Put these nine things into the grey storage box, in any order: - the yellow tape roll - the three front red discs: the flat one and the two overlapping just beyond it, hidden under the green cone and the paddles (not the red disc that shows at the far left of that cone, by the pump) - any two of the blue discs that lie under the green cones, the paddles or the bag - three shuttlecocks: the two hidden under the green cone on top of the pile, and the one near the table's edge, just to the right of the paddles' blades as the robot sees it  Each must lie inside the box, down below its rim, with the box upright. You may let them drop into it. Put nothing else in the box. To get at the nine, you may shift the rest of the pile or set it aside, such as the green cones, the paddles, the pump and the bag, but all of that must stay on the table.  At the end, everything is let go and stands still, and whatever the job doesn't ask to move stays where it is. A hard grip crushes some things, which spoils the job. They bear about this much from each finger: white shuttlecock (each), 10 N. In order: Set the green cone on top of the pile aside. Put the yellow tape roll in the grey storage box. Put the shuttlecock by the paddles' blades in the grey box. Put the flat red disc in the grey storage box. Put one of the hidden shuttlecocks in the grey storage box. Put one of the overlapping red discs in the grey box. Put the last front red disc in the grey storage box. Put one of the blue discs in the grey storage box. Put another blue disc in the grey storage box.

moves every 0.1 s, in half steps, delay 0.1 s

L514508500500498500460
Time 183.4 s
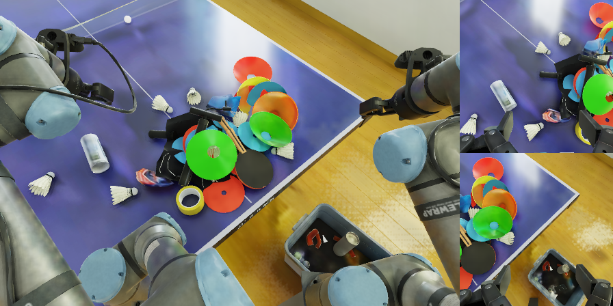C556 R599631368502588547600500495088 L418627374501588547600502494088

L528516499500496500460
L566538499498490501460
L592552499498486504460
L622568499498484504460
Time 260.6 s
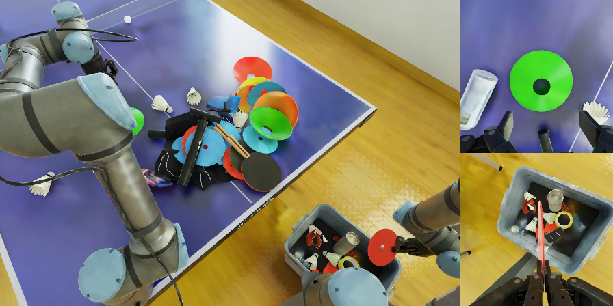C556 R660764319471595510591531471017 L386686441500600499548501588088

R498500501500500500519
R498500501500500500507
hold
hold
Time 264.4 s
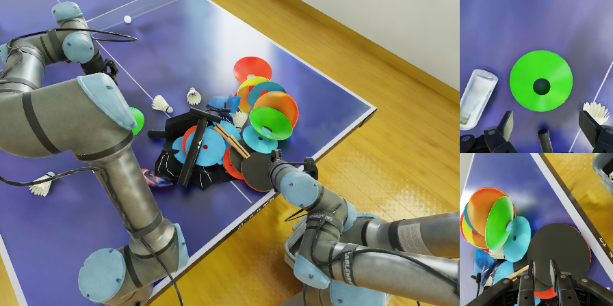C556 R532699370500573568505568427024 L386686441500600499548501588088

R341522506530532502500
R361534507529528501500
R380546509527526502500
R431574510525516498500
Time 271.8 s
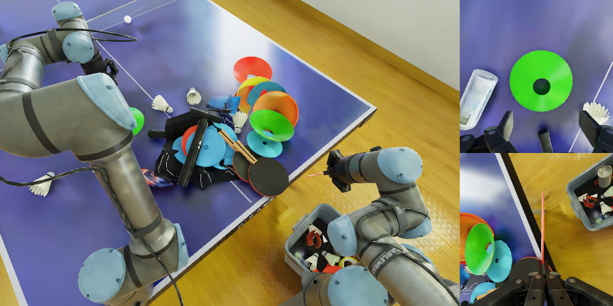C556 R587695358487589543526545415001 L386686441500600499548501588088

R608610439492500498499
R596614428492500498499
R594616424492500498499
R591618424493500497499
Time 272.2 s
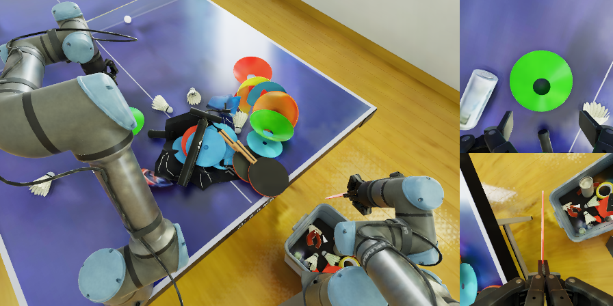C556 R606715346488591538527540413001 L386686441500600499548501588088

R591618424493500497499
R590618422494502499499
R590618422493500500499
R589618423493500500499
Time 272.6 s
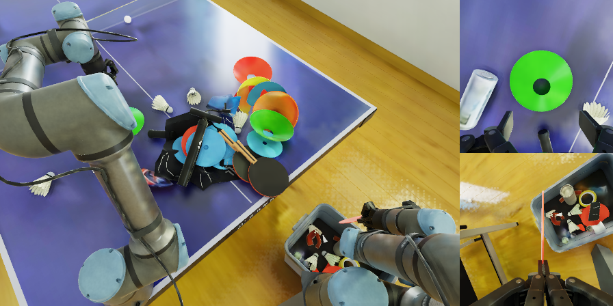C556 R623737332489593535527537411001 L386686441500600499548501588088

R590618425493500497499
R586612427493500497499
R583606429493500497499
R561576450
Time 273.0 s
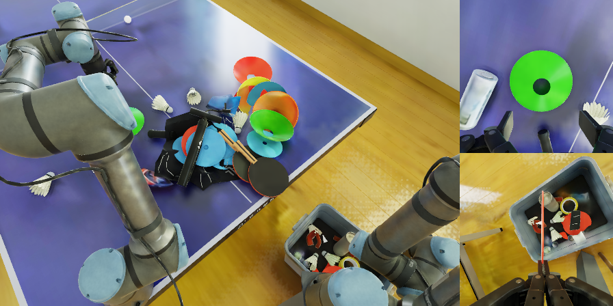C556 R639757319490595530528532410001 L386686441500600499548501588088

R540554466
R519522488500500500535
R508510495500500500535
R501500502500500500534
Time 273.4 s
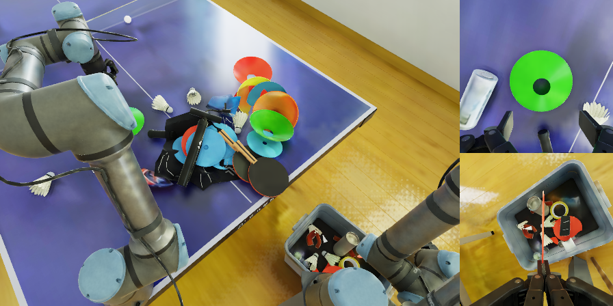C556 R644764314491595530528531409015 L386686441500600499548501588088

R501500502500500500521
R500500500500500500509
hold
hold
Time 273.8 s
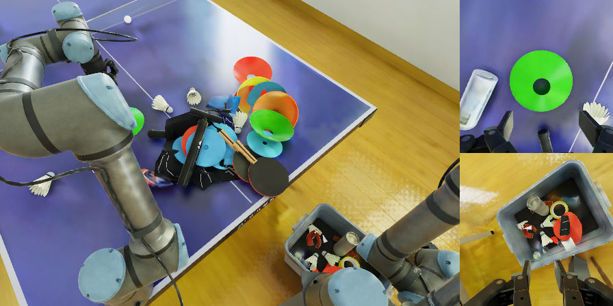C556 R644764314491595530528531409036 L386686441500600499548501588088

hold
hold
hold
hold
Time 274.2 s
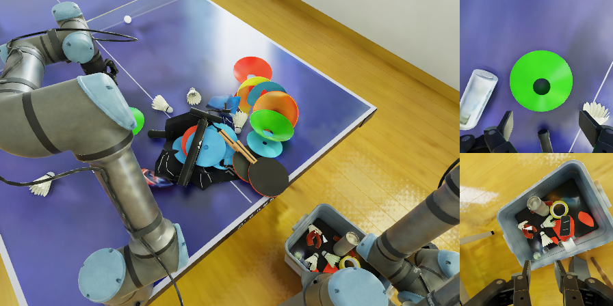C556 R644764314491595530528531409036 L386686441500600499548501588088

hold
hold
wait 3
R489490509500498500488
R479478520500496500488
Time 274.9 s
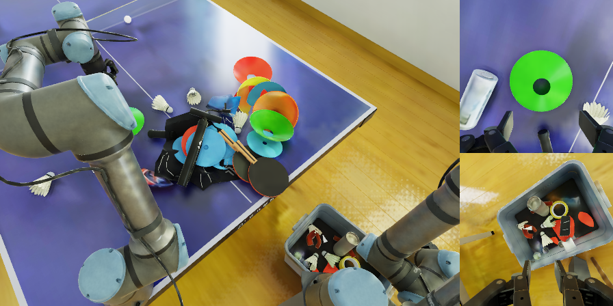C556 R643763315490595530529531410030 L386686441500600499548501588088

R453448546503490501489
R434426565504486502500
R413404583505480504500
R407398589505478504500
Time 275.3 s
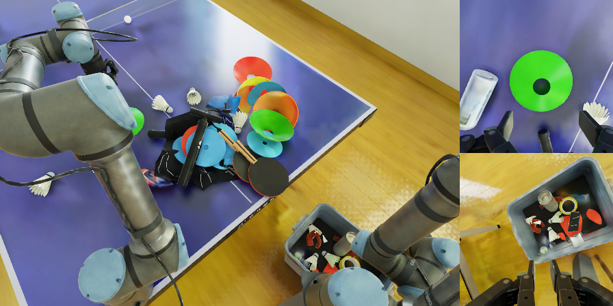C556 R631750327486594530537534413024 L386686441500600499548501588088

R404396591507478503500
R404396591507478503500
R404396588507480503500
R405394593507478503500
